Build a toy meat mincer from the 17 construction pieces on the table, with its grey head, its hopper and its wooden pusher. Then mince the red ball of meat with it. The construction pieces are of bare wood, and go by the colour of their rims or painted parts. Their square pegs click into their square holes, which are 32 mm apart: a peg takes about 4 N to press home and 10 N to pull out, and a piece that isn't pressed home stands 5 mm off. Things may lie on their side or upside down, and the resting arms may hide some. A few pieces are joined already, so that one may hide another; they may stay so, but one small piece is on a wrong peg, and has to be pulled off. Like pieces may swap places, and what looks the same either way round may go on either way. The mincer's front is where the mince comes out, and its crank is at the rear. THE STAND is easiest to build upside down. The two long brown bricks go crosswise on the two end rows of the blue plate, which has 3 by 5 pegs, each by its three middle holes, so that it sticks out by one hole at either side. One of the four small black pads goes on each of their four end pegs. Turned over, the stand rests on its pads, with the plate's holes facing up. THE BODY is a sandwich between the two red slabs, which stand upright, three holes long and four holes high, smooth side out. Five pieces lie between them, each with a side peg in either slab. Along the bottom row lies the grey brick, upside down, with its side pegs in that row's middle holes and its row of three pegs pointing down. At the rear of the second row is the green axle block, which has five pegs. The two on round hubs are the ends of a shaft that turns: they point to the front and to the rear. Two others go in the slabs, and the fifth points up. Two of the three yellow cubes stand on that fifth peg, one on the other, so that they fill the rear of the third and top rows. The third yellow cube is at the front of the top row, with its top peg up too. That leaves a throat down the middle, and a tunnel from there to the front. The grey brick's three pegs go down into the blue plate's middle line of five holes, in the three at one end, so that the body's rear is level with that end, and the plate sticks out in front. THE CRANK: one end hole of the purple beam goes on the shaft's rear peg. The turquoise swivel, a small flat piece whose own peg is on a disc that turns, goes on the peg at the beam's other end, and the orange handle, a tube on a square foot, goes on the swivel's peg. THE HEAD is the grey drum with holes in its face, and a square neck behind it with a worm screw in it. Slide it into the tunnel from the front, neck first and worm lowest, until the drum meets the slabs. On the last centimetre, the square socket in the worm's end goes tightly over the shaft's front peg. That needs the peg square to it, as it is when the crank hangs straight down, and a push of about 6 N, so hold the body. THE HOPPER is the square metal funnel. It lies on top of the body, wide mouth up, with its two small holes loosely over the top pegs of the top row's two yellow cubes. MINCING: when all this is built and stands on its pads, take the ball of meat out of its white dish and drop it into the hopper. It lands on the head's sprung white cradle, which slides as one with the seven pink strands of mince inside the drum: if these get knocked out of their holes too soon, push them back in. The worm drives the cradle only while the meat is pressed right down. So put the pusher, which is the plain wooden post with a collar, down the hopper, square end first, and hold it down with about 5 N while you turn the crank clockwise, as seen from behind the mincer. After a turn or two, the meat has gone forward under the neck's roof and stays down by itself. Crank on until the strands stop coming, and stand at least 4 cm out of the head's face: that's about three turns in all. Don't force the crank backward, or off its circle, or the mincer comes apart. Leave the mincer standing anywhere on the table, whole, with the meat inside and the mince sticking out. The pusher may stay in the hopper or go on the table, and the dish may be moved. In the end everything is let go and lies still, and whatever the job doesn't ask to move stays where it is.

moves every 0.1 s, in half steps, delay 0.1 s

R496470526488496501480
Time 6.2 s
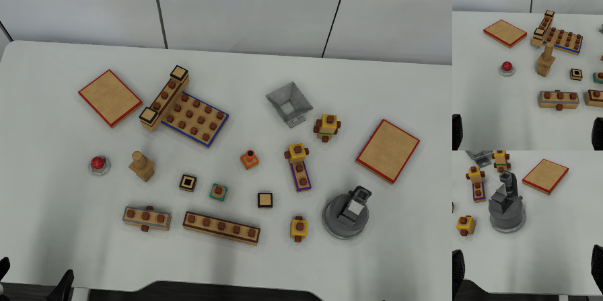C566 R576683269502555583600501497100 L430675279519553583598493482100

R491438553478492500480
R484428572476490500489
R483432582482492500500
R483448582484494499500
R483460584484494497500
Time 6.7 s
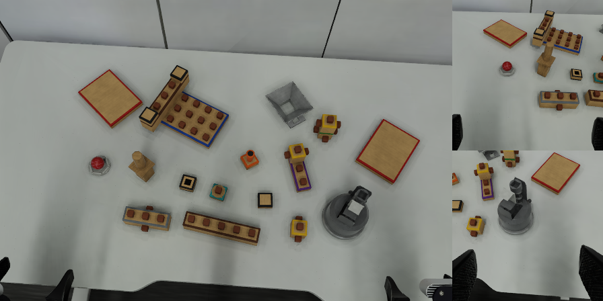C566 R573674278497568574600502502080 L430675279519553583598493482100

R482468588484492497500
R474474587486488499500
R472484589486490499500
R470492589488492499500
R470498589488494499500
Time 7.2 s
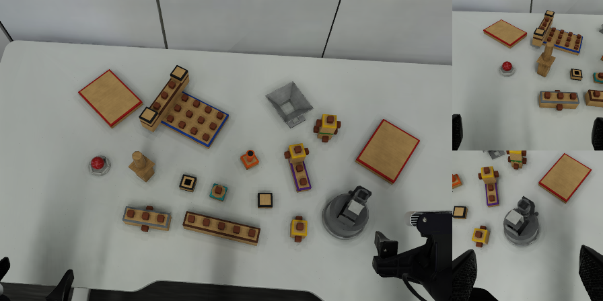C566 R569670294495577563600501507080 L430675279519553583598493482100

R468504589488494499500
R470510589488494499500
R470514587490494499500
R469522583490496497500
R465530581490496499500
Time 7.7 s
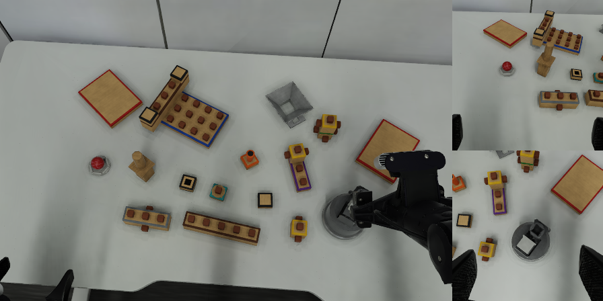C566 R563674312493585552599502511080 L430675279519553583598493482100

R465530579490496499500
R467536577492494497500
R465540575492494497500
R464542573492494497500
R464548569492496497500
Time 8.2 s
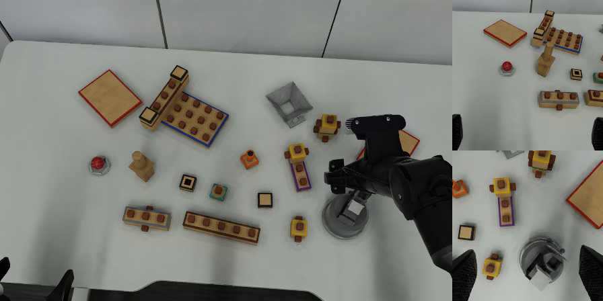C566 R556682325492590544599502513080 L430675279519553583598493482100

R466552567492496497500
R465554563492496497500
R467556561492496497500
R465560557492496497500
R467562555492496497500
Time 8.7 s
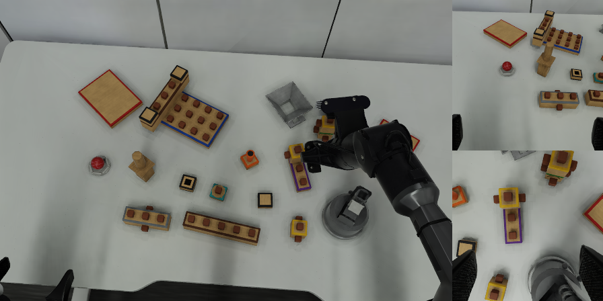C566 R550695336493593535599501515080 L430675279519553583598493482100

R466566551494494499500
R468568547494494499500
R468564543494496499500
R475544532
R480538524498498500500
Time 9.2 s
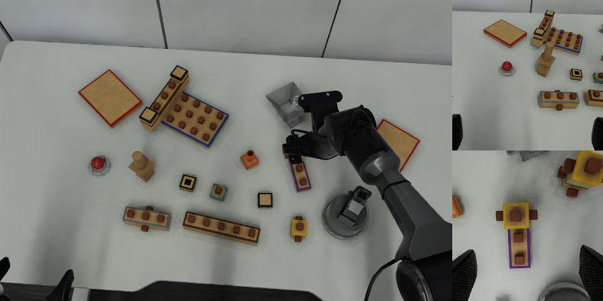C566 R544710345494596527598501518080 L430675279519553583598493482100

R486534519
R485532517
R485530517502498500500
R487526513
R489522513
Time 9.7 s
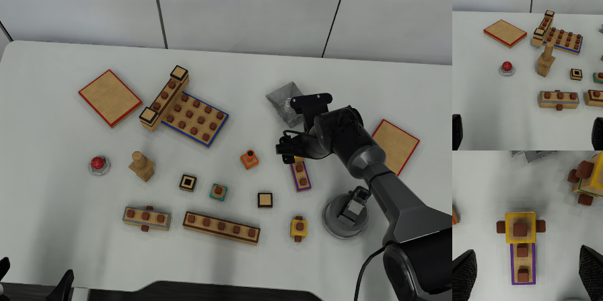C566 R543716347494596526598501519080 L430675279519553583598493482100

R491518513
R493516513
R493516511500498500500
R493516511
R493510509
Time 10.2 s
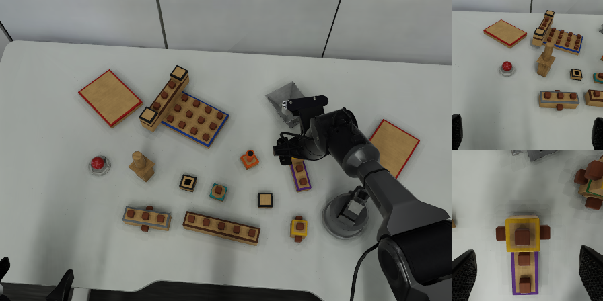C566 R542720348494597526598501519080 L430675279519553583598493482100

R493504509
R495500508
R493498509
R495498507
R495498507
R494500505
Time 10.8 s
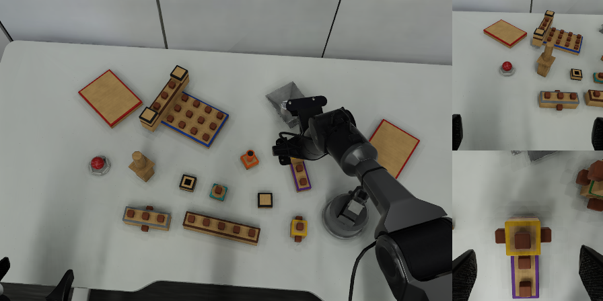C566 R542721348494597525598501519080 L430675279519553583598493482100

R496500504
hold
hold
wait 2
R498514504
R497526506
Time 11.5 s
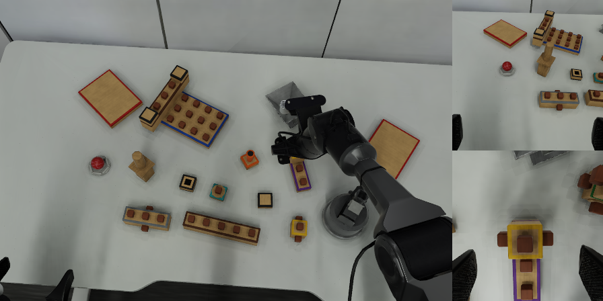C566 R541721349494596526598501519080 L430675279519553583598493482100

R497534508
R497532506502500500500
R496528504
R498518502
R502520498
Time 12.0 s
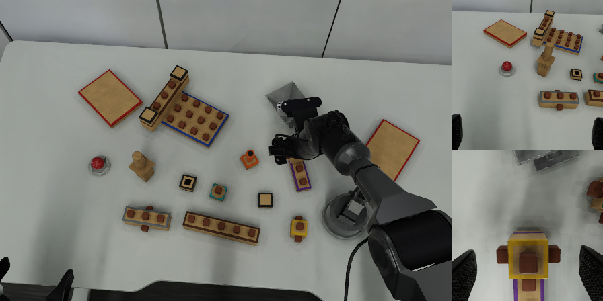C566 R540726351493596528598501520080 L430675279519553583598493482100

R504522496
R504524496
R504524496
R504522496
R504516496
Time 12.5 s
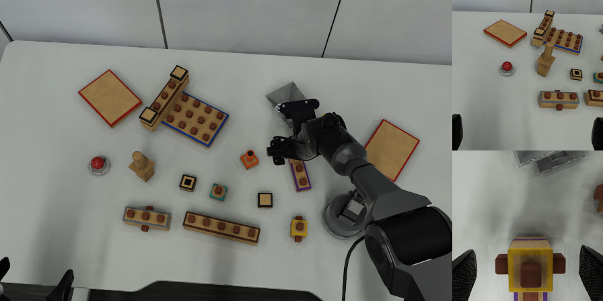C566 R540730352493596528598501520080 L430675279519553583598493482100

R505512493
R505508493
R505506493
R505506493500500498460
R505506493498500498460
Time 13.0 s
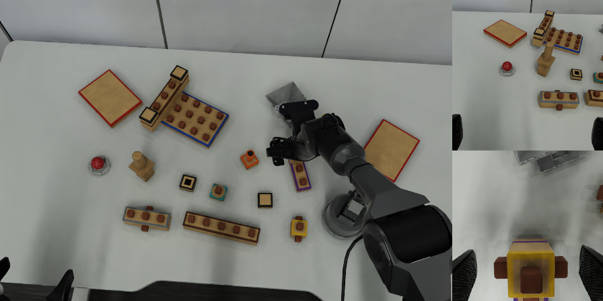C566 R540731352493596528598501520073 L430675279519553583598493482100

R503504494498500498460
R504502496500500498460
R504502496500500498460
R504502496500500498460
R502502496
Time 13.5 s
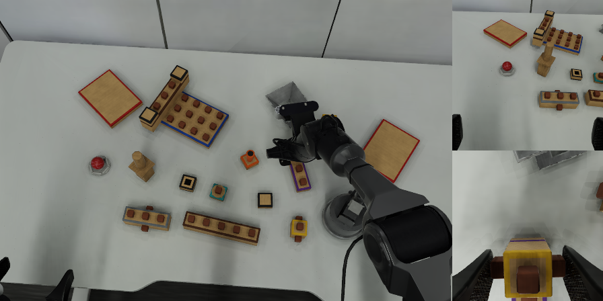C566 R540731352494596528598501519053 L430675279519553583598493482100

R502502498
hold
hold
hold
R500484498 L495494510495508512460
R502468498 L490488521490518523460
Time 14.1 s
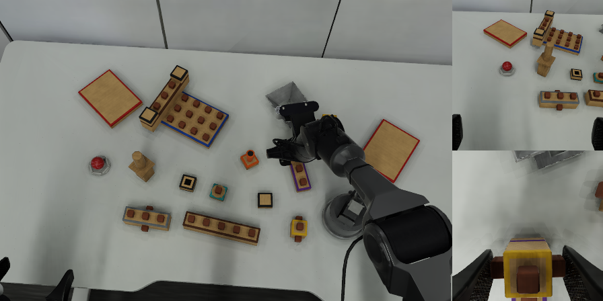C566 R540731352494596528598500519053 L430676280519554582598493482086

R483446491499504508490 L491482533489524533465
R463424489502510520490 L494476541489526537484
R464434497504510518490 L497482530494518525495
R445440493504516528490 L503480534496520526500
R432446486503520534490 L508478539496522528500
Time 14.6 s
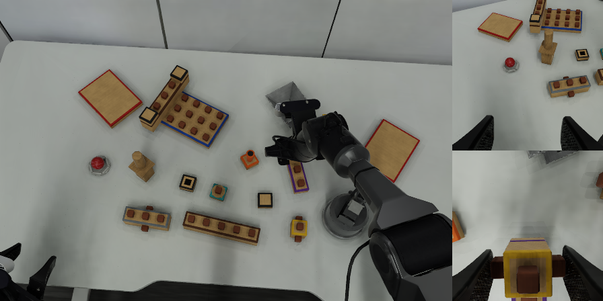C566 R537724349491596526599505516053 L429674285519564574594511467052

R422444481502526542490 L516476547497526534500
R416442479502528546490 L523476550499528536500
R418440481500530546490 L528478550501528536500
R422438483500530544490 L537478551503530536500
R426436482500530544490 L547476552505532536500
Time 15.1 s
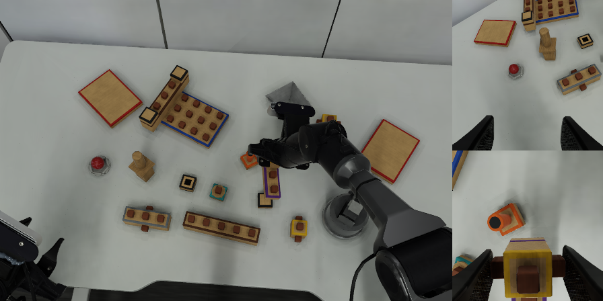C566 R524716343473592527596528500053 L433671293517570569581530450052

R428434482498532544490 L553476552507534536500
R432432484498532544490 L559478549509534535500
R434430484496532545490 L562480547511534533500
R438430483496532545490 L572482542513534533500
R442430483494532545490 L578482539513534531500
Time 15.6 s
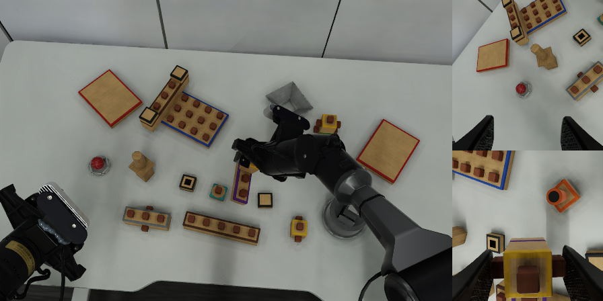C566 R512707337456585530584551480053 L443668302515572567557550434052

R446430483494532543490 L583482533515534531500
R448428484492530543490 L587484528515534529500
R454430484492530543490 L592486522517534529500
R459430486490530543490 L594488518517534529500
R469444493493524531490 L567490512514524519500
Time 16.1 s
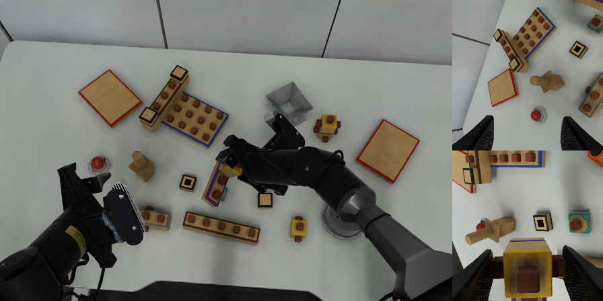C566 R502698331442574534563567461053 L460667307515570570527565429052

R473446494495522529490 L564502518511518513500
R475448494493522529490 L567514526509516509500
R477448494493520529490 L569516530509514507500
R477444490491524531490 L548508522506510503500
R477440488489526535490 L525498512
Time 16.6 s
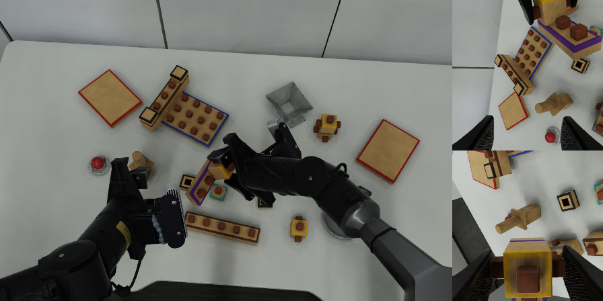C566 R498691328436567537546573449053 L472670311517568571509571430052

R481448494493520529490 L510494505
R486450495492520527490 L507494505
R488452495492520525490 L506494503
R488452495490520525490 L506494503
R490458497494516521490 L506496503
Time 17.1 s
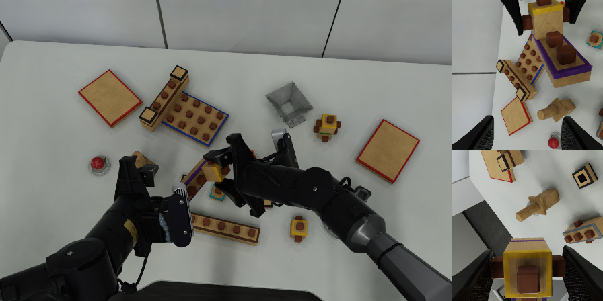C566 R495685325431560541526574437053 L474670312518567572509572431052

R492462499494514521490 L504498502
R492462499494512519490
R492462499494514521490
R492460497494514521490
R494462497494514521490
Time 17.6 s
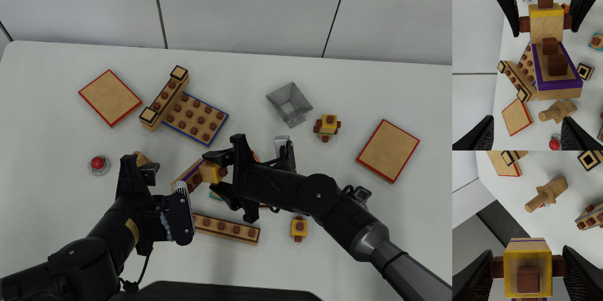C566 R494682323429556543516572432053 L474670312518567572509572431052

R494466501497510514490
R496472504499508510490
R497474506501506508490
R497476506503504508490
R497476506503502506490
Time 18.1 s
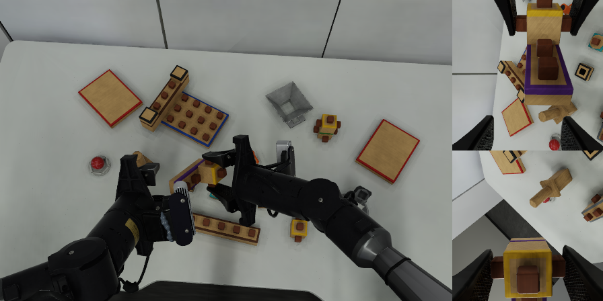C566 R494681322429554544509570429053 L474670312518567572509572431052

R497476506505502506490
R497480506503502506490
R497482506
R496486504
R498490502
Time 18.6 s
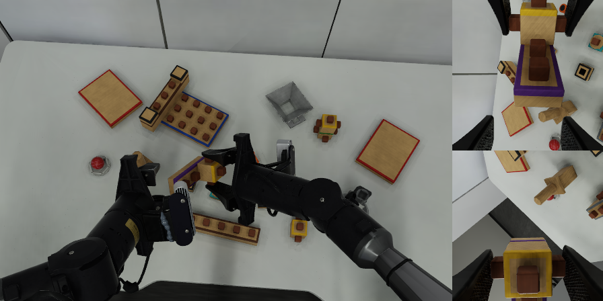C566 R493679323428552545507571430053 L474670312518567572509572431052

R500496502
hold
hold
hold
L512504505
